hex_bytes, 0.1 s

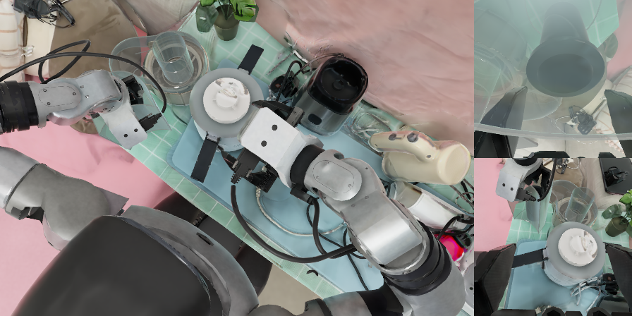R 8 447 123, -63 57 52, 54 -15 83, 74. L -223 623 233, -14 95 27, -89 -1 -46, 63. Camera 765, 0 98 19, 100 0 0

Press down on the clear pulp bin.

800800800800800800128800800800800800800379
